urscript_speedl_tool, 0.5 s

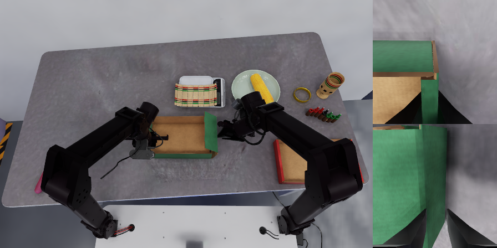R 89 807 304, -62 78 -1, 78 62 -3, 22. L -196 844 292, -3 100 2, -100 -3 2, 8. Camera 878, -5 91 41, 100 5 0

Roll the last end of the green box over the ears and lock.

speedl(in_tool([0.000, -0.039, 0.015, 0.04, 0.00, 0.00]), a=5) # right
rq_move(133) # right
speedl(in_tool([0.000, 0.000, 0.000, 0.00, 0.00, 0.00]), a=5) # left
rq_move(255) # left
